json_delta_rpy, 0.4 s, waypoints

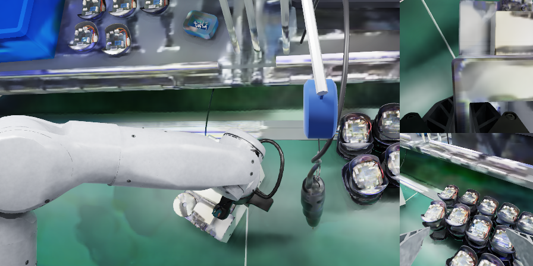R 256 -506 301, 73 39 -56, 48 -88 2, 82. L 291 -90 124, -6 5 -100, 47 88 1, 8. Camera 159 -199 966, 30 24 -92, 7 -97 -23

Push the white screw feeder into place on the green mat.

{"left": {"position": {"x": 74.0, "y": -85.1, "z": 5.6}, "rotation": {"roll": -0.5, "pitch": -0.9, "yaw": 26.2}, "grip": 0.00}}
